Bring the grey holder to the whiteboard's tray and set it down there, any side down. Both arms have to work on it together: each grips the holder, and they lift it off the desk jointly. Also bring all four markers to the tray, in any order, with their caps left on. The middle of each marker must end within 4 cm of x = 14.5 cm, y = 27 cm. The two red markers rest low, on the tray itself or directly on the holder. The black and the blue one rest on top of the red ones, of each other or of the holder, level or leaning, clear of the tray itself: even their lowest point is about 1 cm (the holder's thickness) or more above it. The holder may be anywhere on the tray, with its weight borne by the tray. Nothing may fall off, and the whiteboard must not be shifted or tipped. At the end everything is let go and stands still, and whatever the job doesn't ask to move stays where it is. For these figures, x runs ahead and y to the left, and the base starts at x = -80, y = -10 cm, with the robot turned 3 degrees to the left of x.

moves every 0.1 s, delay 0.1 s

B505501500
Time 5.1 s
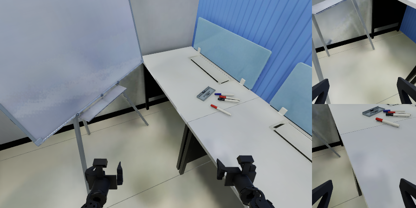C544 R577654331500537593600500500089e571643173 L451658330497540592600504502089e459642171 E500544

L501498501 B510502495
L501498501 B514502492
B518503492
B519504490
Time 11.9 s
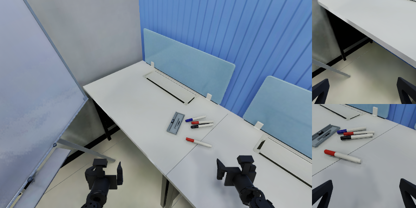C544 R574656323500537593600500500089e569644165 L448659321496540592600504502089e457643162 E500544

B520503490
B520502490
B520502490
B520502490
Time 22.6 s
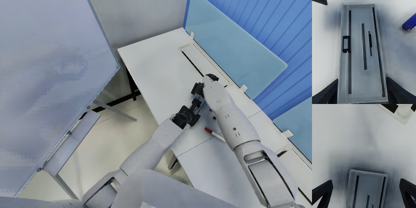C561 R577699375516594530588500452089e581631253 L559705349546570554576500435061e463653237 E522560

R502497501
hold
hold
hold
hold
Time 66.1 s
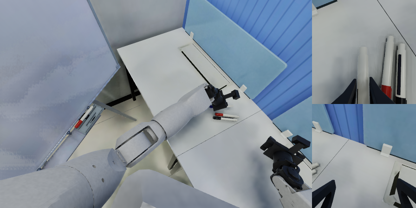C561 R640670294554549568579499438081e628620153 L603694354567574506503506400017e487639278 E522560

L463490494500491501490e464515482
L462494493500490501490e466514479
L461495494500490501490
L463494494500490500490
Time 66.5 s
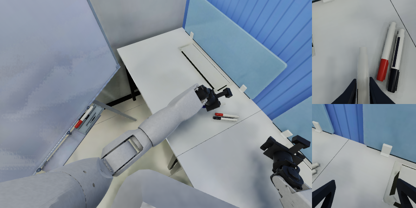C561 R640670294554549568579499438081e628620153 L589689354564575516516507402017e475645271 E522560

L465493492500490500490
L464493493500490500490
L465493492500490500490
L465493493500490501490
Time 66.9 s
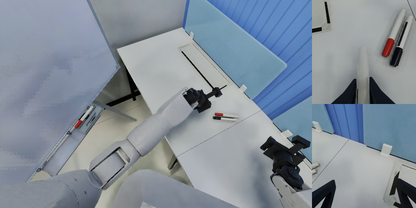C561 R640670294554549568579499438081e628620153 L575686353561575526530508405017e465649262 E522560

L465493492500490501490
L465492492500490500490e491506466
L464493493500490500490e493505465
L465495492500490500490
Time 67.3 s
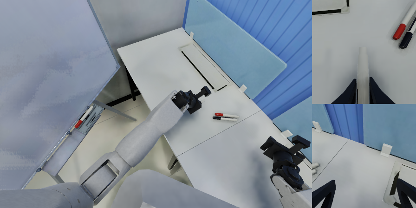C561 R640670294554549568579499438081e628620153 L559683353555575536544510411017e459652251 E522560

L469493489500491500490
L469493490500492500490
L467493492500491500490
L464494494501491501490e500500468
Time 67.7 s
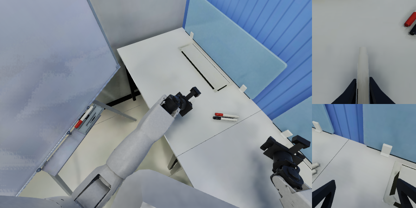C561 R640670294554549568579499438081e628620153 L546681351550575543555511417017e455653240 E522560

L465494492500492501490e502500467
L469495489500492500490
L470494489500493500490
L467495491500493500490
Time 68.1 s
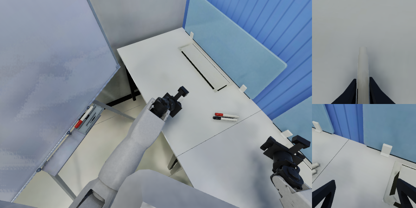C561 R640670294554549568579499438081e628620153 L532678349543575550564513425017e454653229 E522560

L464495494501492501490e501497473
L464495494501492501490e505497472
L468496490500493501490
L470496490500495500490
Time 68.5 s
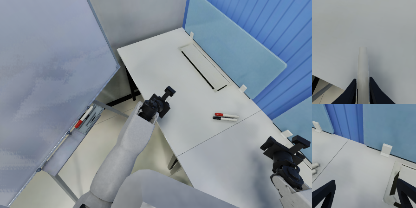C561 R640670294554549568579499438081e628620153 L515676349535575557572517433017e452652220 E522560

L467495492501495501490
L464496493501494501490e502495476
L464496493501494501490e505495476
L467497492501495501490
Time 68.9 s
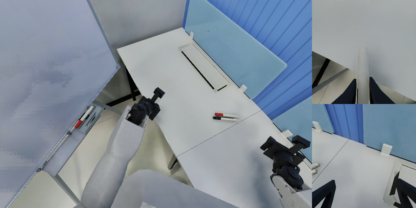C561 R640670294554549568579499438081e628620153 L501675347528575560577520439017e450651213 E522560

L469497491501496501490
L467497491502496501490
L464497492502496502490e499494481
L465498492501496502490e500494482
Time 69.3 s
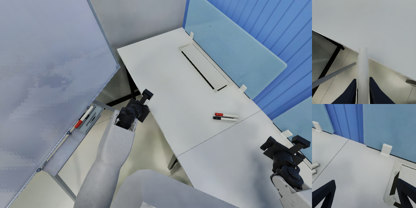C561 R640670294554549568579499438081e628620153 L488674345523574564580522445017e449649206 E522560

L468499492501497502490
L468498492502497501490
L465499492502497502490
L465499491501498502490
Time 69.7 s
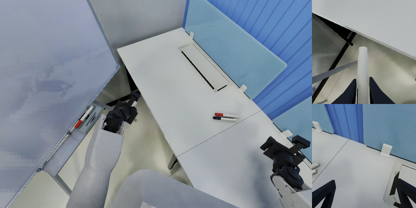C561 R640670294554549568579499438081e628620153 L474673343517572567582527450017e447647200 E522560

L467499492501498502490
L465499493502498503490e493493487
L465499493502499503490
L466500492502499502490
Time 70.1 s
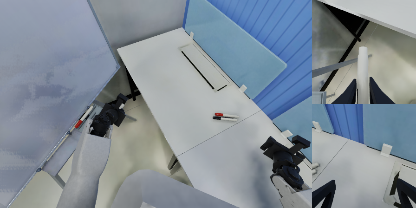C561 R640670294554549568579499438081e628620153 L459673341512571569583531453017e443645195 E522560

L466501491501499502490
L466501492501499503490
L466501492501499503490
L468500493502500503490
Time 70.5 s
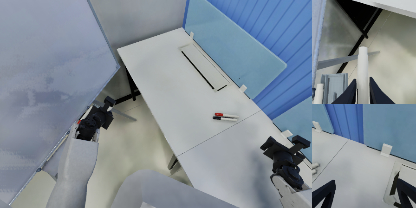C561 R640670294554549568579499438081e628620153 L447673338508570571583535456017e440643191 E522560

L479501494
L483502495500500501490
L484501496500499501490
L484500497
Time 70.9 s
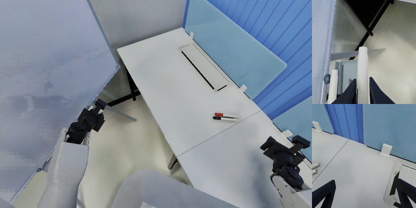C561 R640670294554549568579499438081e628620153 L436674336505569572582539457017e436641188 E522560

L486500497501500501490e490494496
L491501497e490494496
L492501497
L492500498
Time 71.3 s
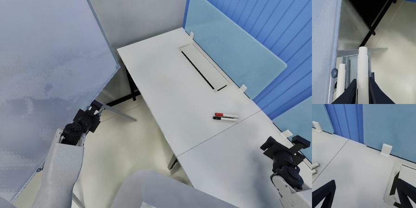C561 R640670294554549568579499438081e628620153 L431674335504568573581540458017e433639187 E522560

L492499499500499501490
L493499499
L493500498
L492500498
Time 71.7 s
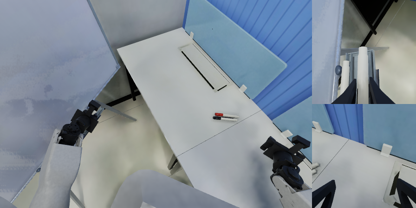C561 R640670294554549568579499438081e628620153 L429674335503568573581541458017e432639187 E522560

L495500498
hold
hold
hold
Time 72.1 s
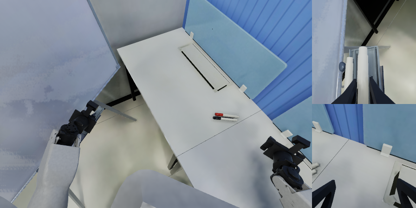C561 R640670294554549568579499438081e628620153 L427674335503568573581541459017e432639186 E522560

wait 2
L496502502501500500490
L492505504
L489508505501501501490
L489507505
L491504506
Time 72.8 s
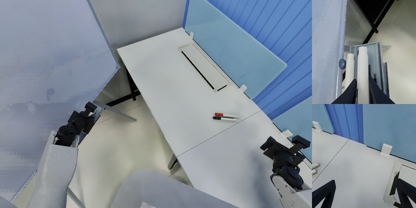C561 R640670294554549568579499438081e628620153 L424677335503568573581541458017e431639187 E522560

L493503505
L495503505
L497502504
L496502503
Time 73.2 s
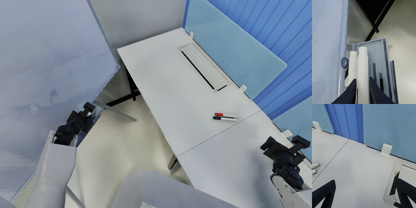C561 R640670294554549568579499438081e628620153 L421679337504568574580542458017e430639188 E522560

L496503503
L497502503
L498500503
L499499503
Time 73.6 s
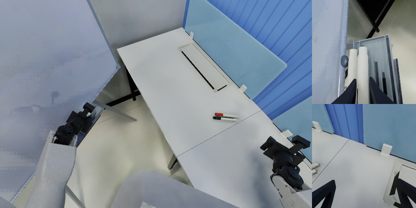C561 R640670294554549568579499438081e628620153 L420681337503568574580542458017e430639189 E522560

L500499502501500500514
L499498501500500500506
L500498501500500500505
hold
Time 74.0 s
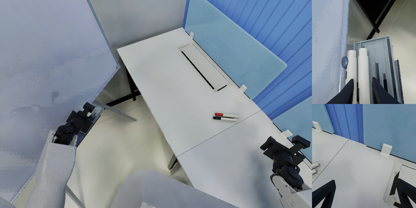C561 R640670294554549568579499438081e628620153 L420681338504567574580542458024e429639189 E522560

hold
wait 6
L503492498
L506485497
L514478492
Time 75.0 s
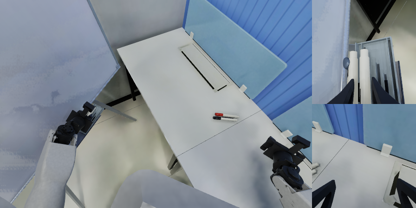C561 R640670294554549568579499438081e628620153 L420680338503567574580542458023e429639189 E522560

L521478488
L527485484
L533494482
L535498483
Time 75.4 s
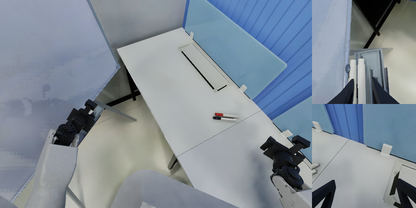C561 R640670294554549568579499438081e628620153 L428671335503566575580543458023e431638185 E522560

L532497486499499499500
L533496491499500498521e508497493
L535497494498500498521e506499497
L535498499498501498512
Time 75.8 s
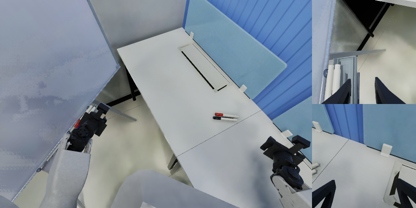C561 R640670294554549568579499438081e628620153 L442671330505567574581541458037e437637181 E522560

L534497503499501497500
L533497509499501497500
L534498511498501496500
L535499512498501496500
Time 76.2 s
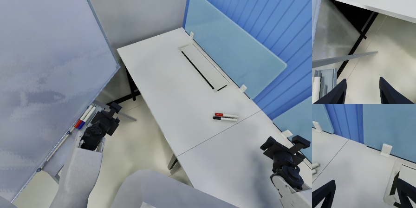C561 R640670294554549568579499438081e628620153 L454671330508569572581537455043e439639183 E522560

L534500512498502497500
L535501510497503497500
L535501510497503497500
L534502511498503497500
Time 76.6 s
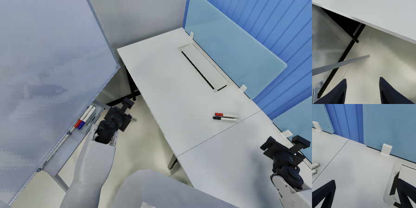C561 R640670294554549568579499438081e628620153 L469671335514571569582531451043e443643191 E522560

L534502511498504497500
L534503510497505497500
L534502510498505497500
L534502510498505498500e515507518
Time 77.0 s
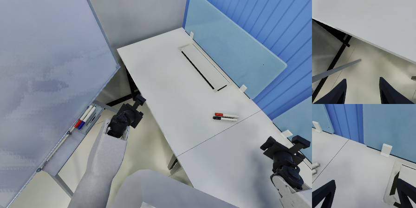C561 R640670294554549568579499438081e628620153 L482672338520572566580526446043e446646197 E522560

L535503509498506498500e516506518
L536503509497506497500
L537503508497507497500
L535504508498507498500
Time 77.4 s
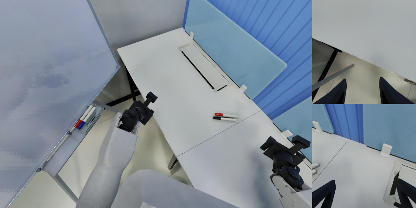C561 R640670294554549568579499438081e628620153 L497674342529574561576521438043e451649205 E522560

L534504508498508498500e512504519
L534505508498508498500e513504520
L536504509498508498500
L539504507498510498500
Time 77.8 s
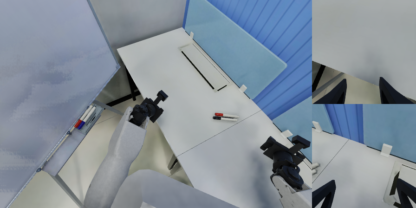C561 R640670294554549568579499438081e628620153 L510677344537575555569517430043e454651213 E522560

L536504507499511499500
L533504508499511499500e511502522
L533505507498511499500e515501522
L536505507499510499500
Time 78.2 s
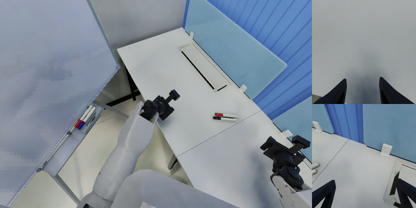C561 R640670294554549568579499438081e628620153 L524679346546576546558514420043e456653222 E522560

L539505505499512498500
L537506505498513498500
L535506506498513499500
L533506508499513500500
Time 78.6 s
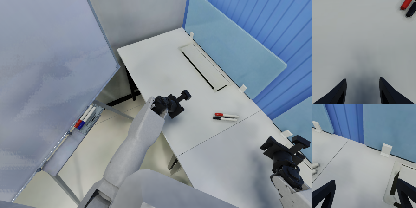C561 R640670294554549568579499438081e628620153 L539682347555576536544510411043e460653231 E522560

L535505506499513499500e512498528
L535506505499514499500e514497528
L535507504499514499500
L537507503499515499500
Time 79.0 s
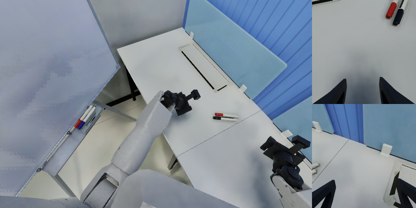C561 R640670294554549568579499438081e628620153 L552686349561576524527508404043e464653243 E522560

L536507504499515499500
L535507505499515499500
L532506505499514500500
L521503504500509500500
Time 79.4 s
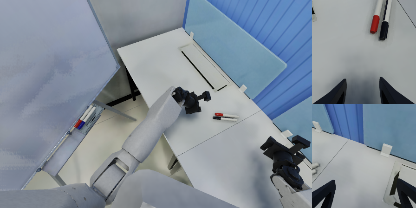C561 R640670294554549568579499438081e628620153 L567689349565575509506506400043e469651254 E522560

L517501504500508500500
L518502500499508499500
L518506498499508500500
L516501501500506499500
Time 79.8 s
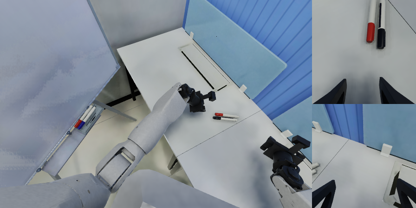C561 R640670294554549568579499438081e628620153 L573692350566575501495506400043e473648262 E522560

L511500500500505499500
L510500499499504499500e502495511
L510501498499504500500e502495510
L509501499500504500500
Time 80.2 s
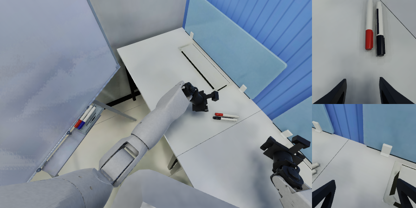C561 R640670294554549568579499438081e628620153 L578692350567575496488505401043e475647266 E522560

L507500502500503500500
L508501500500503500500
L507500499500503500500
L504499500
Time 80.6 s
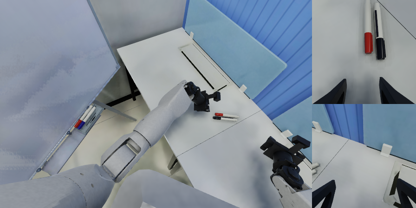C561 R640670294554549568579499438081e628620153 L580693351566575494485505401043e477646269 E522560

L503499498
L502499497
L502499497
L502499497
L502499498
L502499498
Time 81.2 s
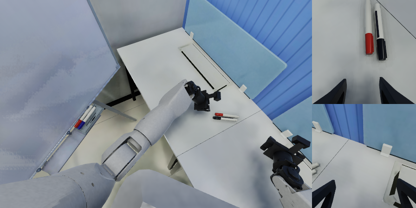C561 R640670294554549568579499438081e628620153 L580693351566575493484505401043e477645270 E522560

hold
hold
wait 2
L501506497
L503512494499499500500
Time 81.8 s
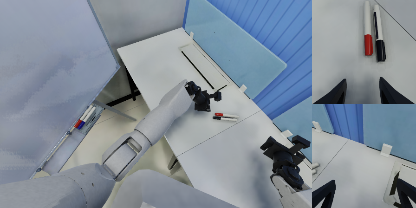C561 R640670294554549568579499438081e628620153 L581693351566575493484505402043e477645269 E522560

L505517493
L507519492500498500500
L508518494
L509516495
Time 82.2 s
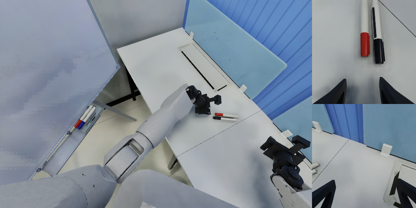C561 R640670294554549568579499438081e628620153 L583699348566575493485505401043e479646268 E522560

L511512497
L511509499e504495507
L514501501e504495509
L513497503
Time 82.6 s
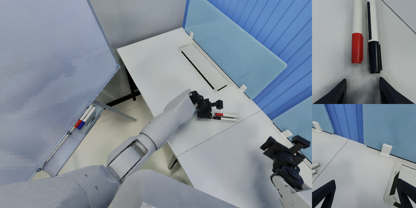C561 R640670294554549568579499438081e628620153 L587705345566575493484504401043e482645267 E522560

L512497504
L512499502
L509499500
L509497500
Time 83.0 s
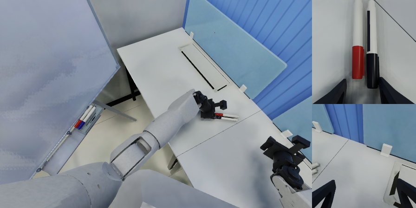C561 R640670294554549568579499438081e628620153 L591705345566575493484504401043e484644269 E522560

L508498502e500496508
L508499502e500495509
L504498503
L502499504
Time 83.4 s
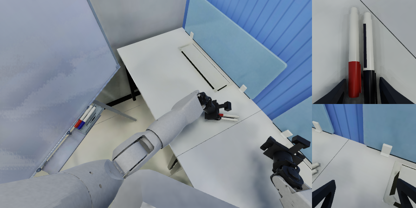C561 R640670294554549568579499438081e628620153 L596705343567574492483505402043e486643271 E522560

L503500503
L505500502
L504499503
L504497503e498496507
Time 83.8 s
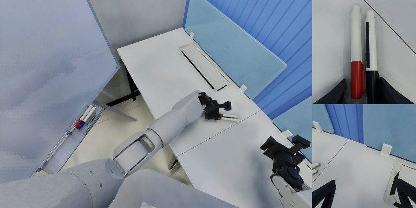C561 R640670294554549568579499438081e628620153 L597706344566575492484504401043e487642271 E522560

L502497502500499500460e496497506
L499497503500499500460
L496499505500499501465
L496500505500499501465
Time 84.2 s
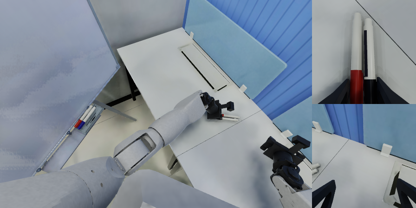C561 R640670294554549568579499438081e628620153 L599705343567574492483504402036e487642273 E522560

L497499504500499500465
L498500503
L498500502
hold
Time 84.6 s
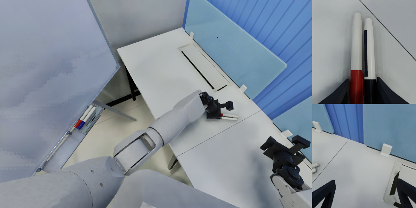C561 R640670294554549568579499438081e628620153 L598705344567574492484504401036e487642273 E522560

hold
L500499500500500500514
L500499500500500500508
L500499500500500500507
hold
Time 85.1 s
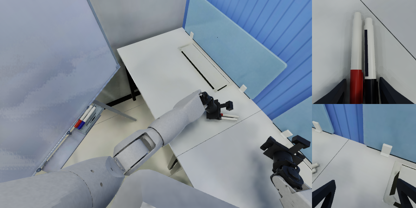C561 R640670294554549568579499438081e628620153 L598705344566574492484504401043e486642273 E522560

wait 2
L493498501
L485498502
L476498504
L471501503500499501500
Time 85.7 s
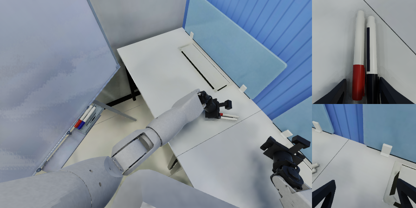C561 R640670294554549568579499438081e628620153 L596704345567574494484506401043e484642273 E522560

L479501501
L484500500
L486498500
L488496500
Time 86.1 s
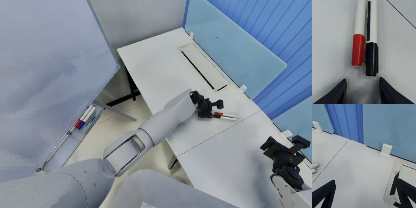C561 R640670294554549568579499438081e628620153 L586706347566575495486505401043e477644272 E522560

L492497500
L493499503500500500487
L495499504500500500487
L497498504500501500493
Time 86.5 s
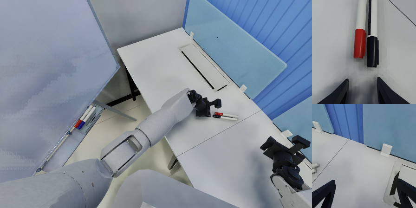C561 R640670294554549568579499438081e628620153 L584705347566575495486506401037e475645272 E522560

L501498504
L505499503
L508498503
L507497502
